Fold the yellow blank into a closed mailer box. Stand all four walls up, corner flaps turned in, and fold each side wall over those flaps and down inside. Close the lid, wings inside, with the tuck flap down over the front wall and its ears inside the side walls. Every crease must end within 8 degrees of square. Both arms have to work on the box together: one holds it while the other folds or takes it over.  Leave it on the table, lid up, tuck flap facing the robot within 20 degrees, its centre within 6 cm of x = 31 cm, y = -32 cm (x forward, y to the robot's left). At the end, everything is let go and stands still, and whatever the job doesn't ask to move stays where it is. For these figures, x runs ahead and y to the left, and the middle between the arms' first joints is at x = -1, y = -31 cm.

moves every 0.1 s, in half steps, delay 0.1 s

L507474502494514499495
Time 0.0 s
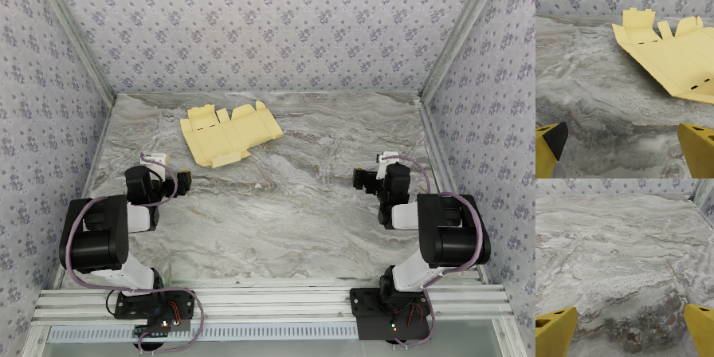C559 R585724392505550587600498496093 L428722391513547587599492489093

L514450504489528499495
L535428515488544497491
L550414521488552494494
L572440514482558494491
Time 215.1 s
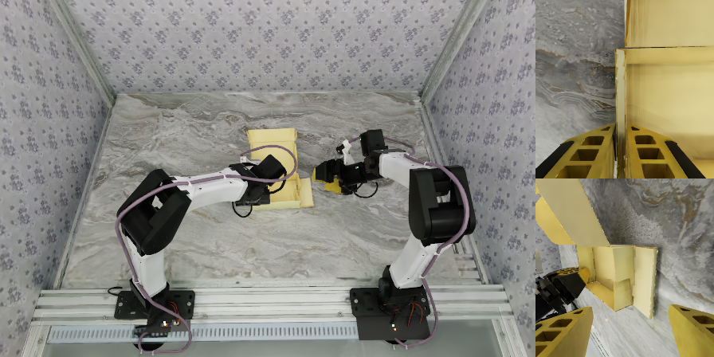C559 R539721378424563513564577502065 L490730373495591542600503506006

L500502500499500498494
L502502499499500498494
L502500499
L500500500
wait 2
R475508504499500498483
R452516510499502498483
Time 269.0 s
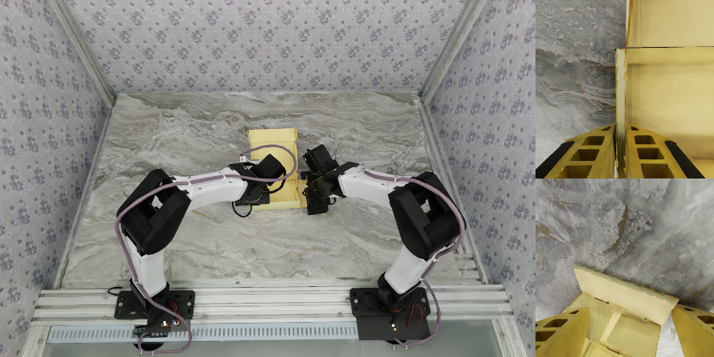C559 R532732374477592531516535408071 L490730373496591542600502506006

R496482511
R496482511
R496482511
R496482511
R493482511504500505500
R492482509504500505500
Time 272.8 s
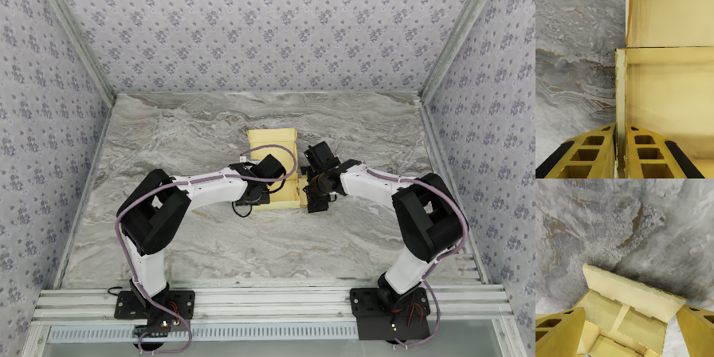C559 R531729376475591533515537408080 L490730373496591542600502506006

R507512487
R503514485
R498516484
R492518483
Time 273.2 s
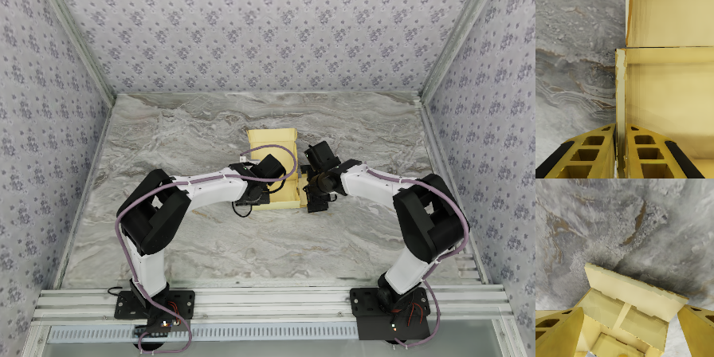C559 R531729376475591534514538409082 L490730373496591542600502506006

R488518482
R488520482496498495500
R489522483495500494500
R496522485495500494500
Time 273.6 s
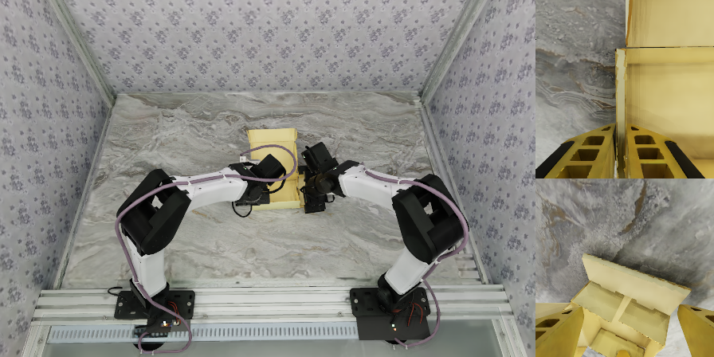C559 R528728375473590534514539409082 L490730373496591542600502506006

R500524487495500494500
R505524491495500491500
R507524489495500491500
R507524489495500491500
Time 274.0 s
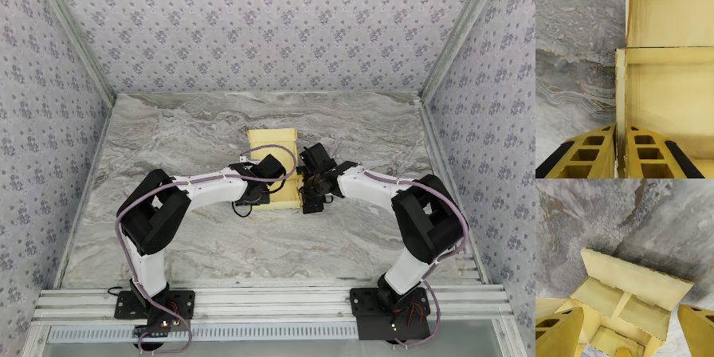C559 R527728375473590534514539409082 L490730373496591542600502506006

R507524489495500491500
R507524489494500492500
R508524491494502492500
R509520493495502494500
R508510494
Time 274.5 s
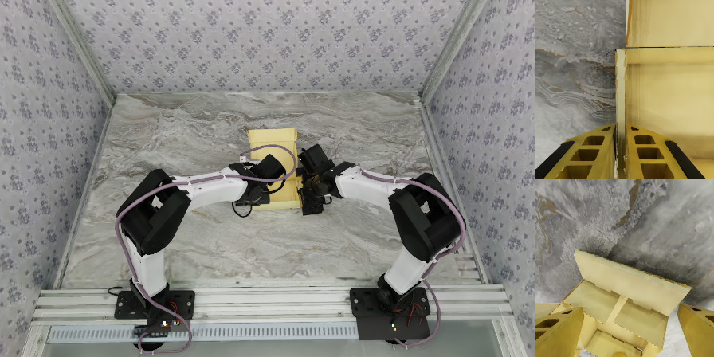C559 R527730374475591533515537408082 L490730373496591542600502506006

R505506493
R505504493
R505504493
R505504493
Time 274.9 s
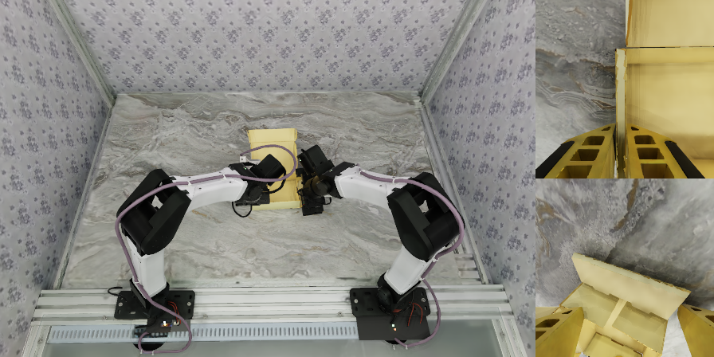C559 R528730374476591533515537408082 L490730373496591542600502506006

R505504493
R503504495
R502502496
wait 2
R499500498499500498495
R496500498500500500495
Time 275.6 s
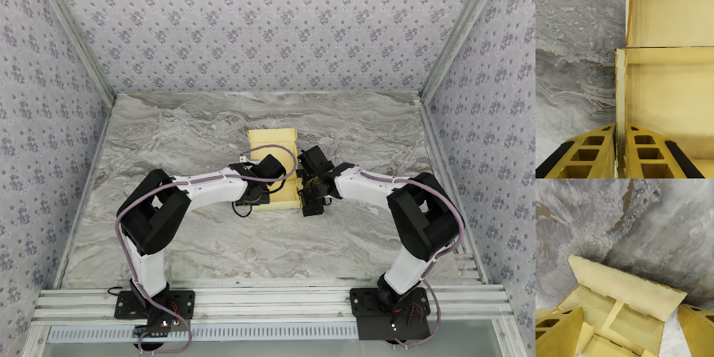C559 R528731374476591533515537408081 L490730373496591542600502506006

R496500498500500500491
R497500500500500500494
hold
hold
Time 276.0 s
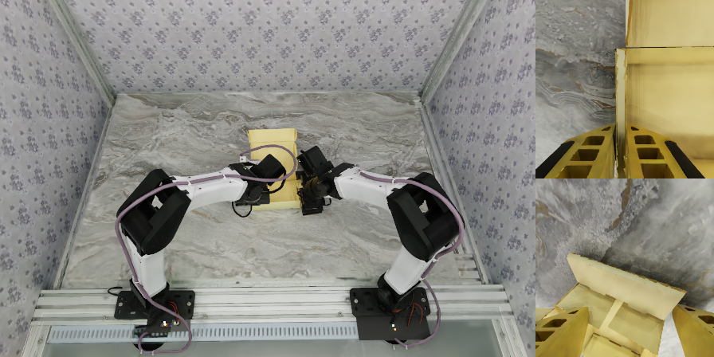C559 R527731374476591533515537408072 L490730373496591542600502506006

hold
hold
R498500501500500500495
R498500501500500500495
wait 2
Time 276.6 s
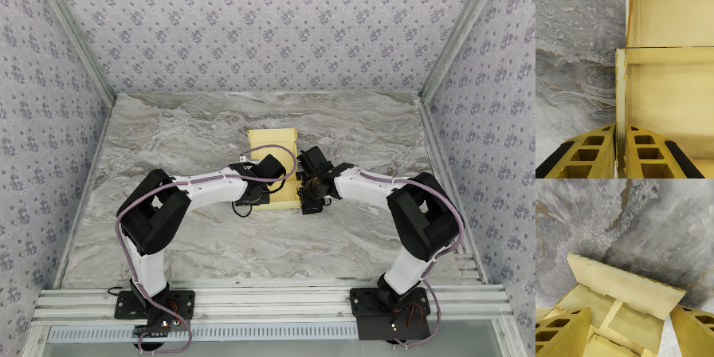C559 R527731373476591533515537408068 L490730373496591542600502506006

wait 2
R500498503
R499498506
R499498506
R499496506
R499494506
R499494506
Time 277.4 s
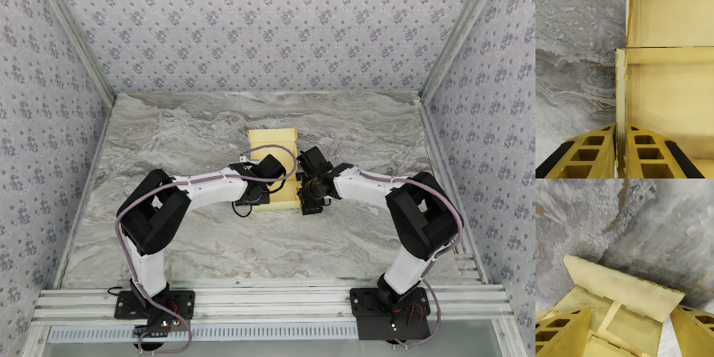C559 R527732373476592532515536408068 L490730373496591542600502506006

R499494506
R499494506
R498494507
R499494506
R498494504
R500496503
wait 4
R498498501
R498498504
R499494506
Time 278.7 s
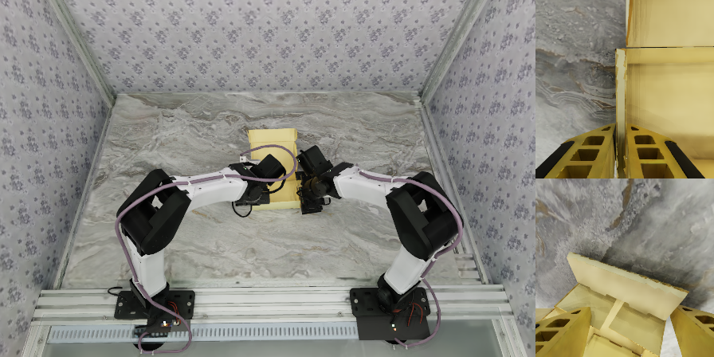C559 R527731374476591532515537408068 L490730373496591542600502506006

R499494506
R502494503
R504492502
R505490503
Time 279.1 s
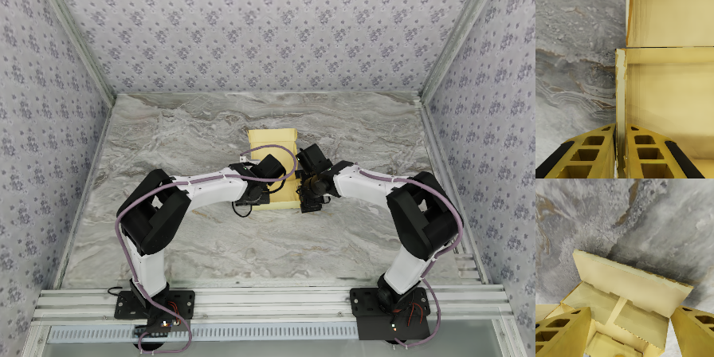C559 R527730374476591533515537408068 L490730373496591542600502506006

R505488503
R505490503
R505492503
R504492505
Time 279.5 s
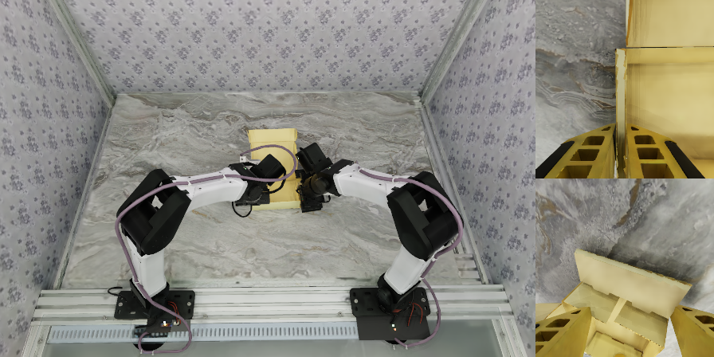C559 R527729374476592532515536408068 L490730373496591542600502506006

R504492505
R502492503
R500492503
R497492502
